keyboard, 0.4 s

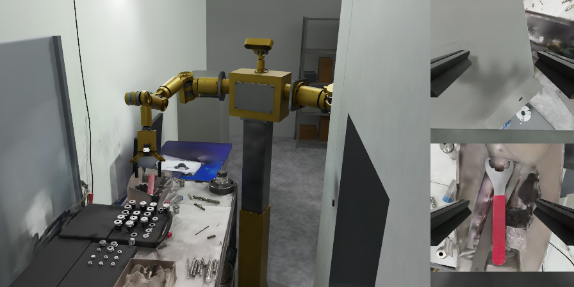R -312 759 1601, 2 96 -28, -100 0 -9, 91. L 614 442 1648, -38 64 -66, -57 40 72, 91. Camera 865, 0 34 94, 100 0 0

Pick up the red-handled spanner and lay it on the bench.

R> d2 f12 w3 x49
